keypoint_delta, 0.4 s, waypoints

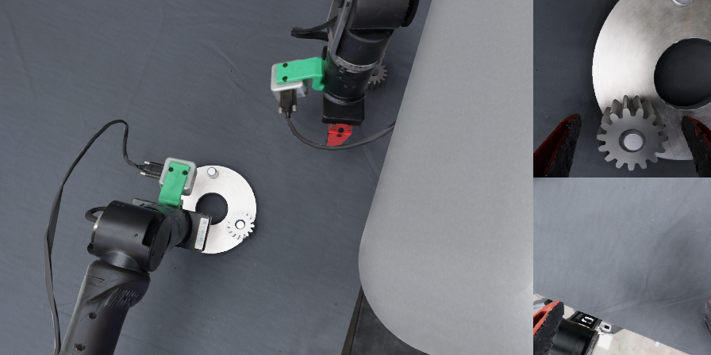R 93 663 230, -9 98 -20, 4 21 98, 90. L -131 751 89, 4 98 19, 98 1 -21, 69. Camera 779, 0 98 21, 100 0 0

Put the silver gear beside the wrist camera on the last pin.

L467397401503501498494501500
